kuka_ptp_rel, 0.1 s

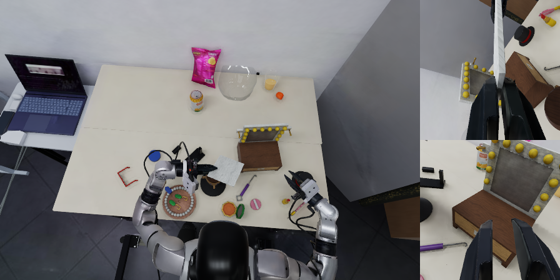R joints 8 -61 -28 -10 46 11 52, 290 -245 194, 74 63 -22, 67 -71 20, 18. L joints -39 46 -7 -7 -17 -25 -66, 277 34 245, 11 -98 -17, -49 10 -87, 3. Camera 56 42 1001, 40 2 -92, 7 -100 1

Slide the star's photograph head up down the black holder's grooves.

R: PTP_REL {A1 2.09, A2 1.00, A3 -3.19, A4 -1.46, A5 -0.12, A6 4.00, A7 0.05}
R: GRIP(18.7)
L: GRIP(0.0)
